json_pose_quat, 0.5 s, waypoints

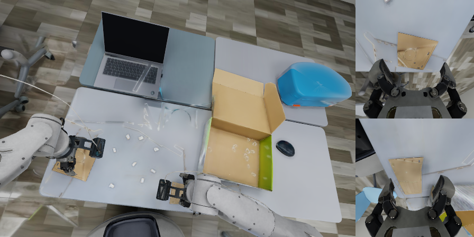R 306 -175 42, 8 8 -99, 97 -23 6, 102. L 445 230 68, -8 -11 -99, -99 8 7, 126. Camera 301 2 852, 36 -20 -91, -7 -98 19
{"right": {"position": [0.306, -0.175, 0.042], "rotation": [0.004, -0.784, -0.619, -0.056], "gripper": 0.102}, "left": {"position": [0.445, 0.230, 0.068], "rotation": [0.068, 0.679, -0.731, 0.014], "gripper": 0.126}}

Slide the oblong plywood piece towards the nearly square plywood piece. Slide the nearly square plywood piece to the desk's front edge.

{"right": {"position": [0.292, -0.193, 0.027], "rotation": [0.001, -0.764, -0.645, -0.022]}, "left": {"position": [0.446, 0.247, 0.041], "rotation": [0.053, 0.631, -0.772, -0.048]}}
